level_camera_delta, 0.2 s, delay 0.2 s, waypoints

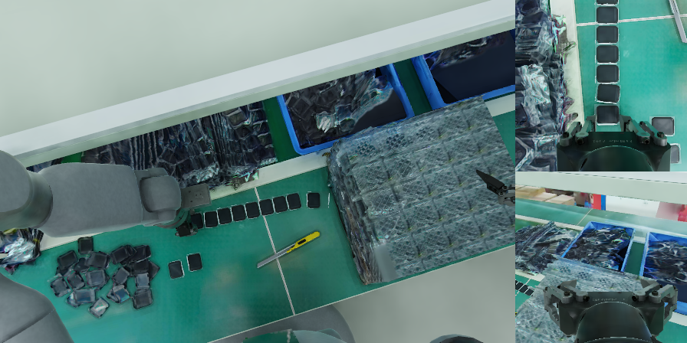R 419 828 253, -45 58 67, 82 -3 58, 102. L -146 1141 185, 13 99 3, 21 0 -98, 35. Camera 1157, 0 97 26, 100 0 0

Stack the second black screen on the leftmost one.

L501484501501500498489
